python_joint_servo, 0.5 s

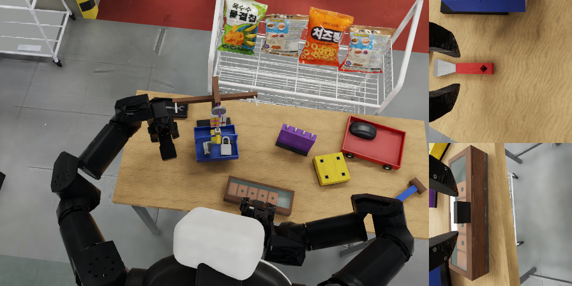R joints 108 -134 -58 -138 83 30 90, 330 -121 69, 57 -8 -81, 16 99 1, 57. L joints -61 36 -59 -69 -42 -43 -80, 533 221 64, 13 4 -99, -31 95 0, 47. Camera -8 16 1328, 39 2 -92, 9 -100 2
right.servo_j([1.892, -2.337, -1.019, -2.413, 1.443, 0.520, 1.578])
right.gripper.move(0.057)
left.servo_j([-1.072, 0.624, -1.033, -1.205, -0.728, -0.749, -1.405])
left.gripper.move(0.047)

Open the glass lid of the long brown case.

right.servo_j([1.895, -2.334, -1.019, -2.388, 1.417, 0.515, 1.541])
right.gripper.move(0.044)
left.gripper.move(0.048)
